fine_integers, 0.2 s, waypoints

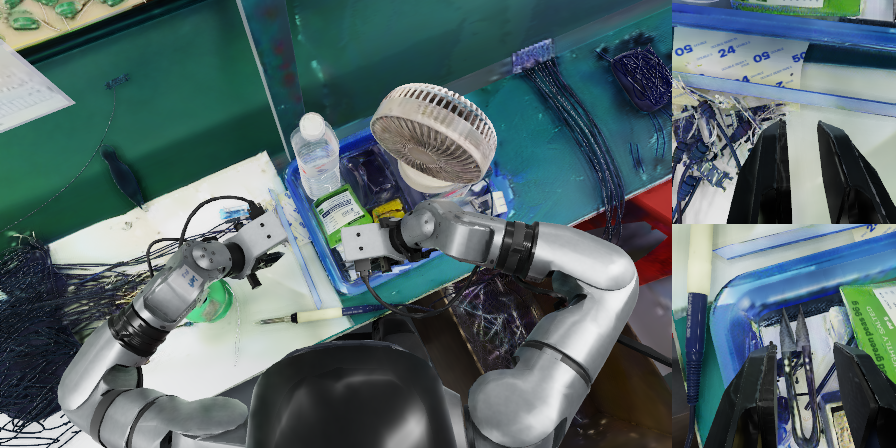R 217 -37 62, -6 52 -85, 99 10 -1, 30. L 241 104 51, 25 -52 -82, -89 -45 2, 17. Camera 109 14 720, 24 -2 -97, -8 -100 0
21735,-3688,6215,-17964,-19898,-5026,3019,24072,10402,5131,23170,-14069,7209,1655

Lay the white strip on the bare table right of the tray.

21597,-1315,6887,-20812,-16309,-6127,2976,24568,13330,10786,23042,-11815,10679,2857
